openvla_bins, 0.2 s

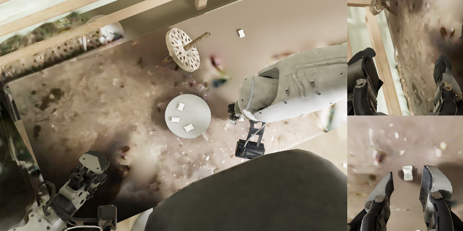R 189 3 982, 0 19 98, -99 -17 3, 36. L -171 120 847, 55 -62 55, -9 61 78, 74. Camera 981, 0 -19 -98

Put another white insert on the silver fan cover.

128 129 129 129 128 128 0 128 128 128 128 128 128 157
